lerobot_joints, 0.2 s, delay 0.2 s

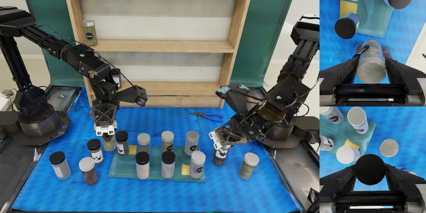R joints 51 4 18 -24 82 125, -188 -197 156, 42 19 -89, 38 -92 -2, 42. L joints -26 0 16 -2 73 -36, -159 154 159, -3 1 -100, -98 -18 2, 43. Camera -621 5 603, 81 -1 -59, 0 -100 2
{"right_j1.pos": 50.6, "right_j2.pos": 4.0, "right_j3.pos": 18.4, "right_j4.pos": -24.4, "right_j5.pos": 81.5, "right_j6.pos": 124.6, "right_grip.pos": 68, "left_j1.pos": -26.2, "left_j2.pos": 0.2, "left_j3.pos": 16.3, "left_j4.pos": -1.9, "left_j5.pos": 73.2, "left_j6.pos": -36.1, "left_grip.pos": 68}

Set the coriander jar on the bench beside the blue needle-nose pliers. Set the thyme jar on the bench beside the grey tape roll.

{"right_j1.pos": 50.6, "right_j2.pos": 3.4, "right_j3.pos": 17.9, "right_j4.pos": -24.5, "right_j5.pos": 81.3, "right_j6.pos": 124.8, "right_grip.pos": 51, "left_j1.pos": -26.1, "left_j2.pos": -0.5, "left_j3.pos": 15.8, "left_j4.pos": -1.9, "left_j5.pos": 73.2, "left_j6.pos": -36.6, "left_grip.pos": 51}
